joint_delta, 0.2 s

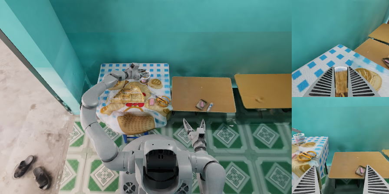R joints -128 4 7 -164 6 -17 5, 343 -258 343, 93 -1 -36, -2 -100 -2, 119. L joints -44 40 120 -68 -91 7 -22, 771 85 342, 56 -61 -55, -73 -68 0, 32. Camera -154 41 1502, 51 3 -86, 2 -100 -2

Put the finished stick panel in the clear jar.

R500500500500500500500499 L510496501507502493500495
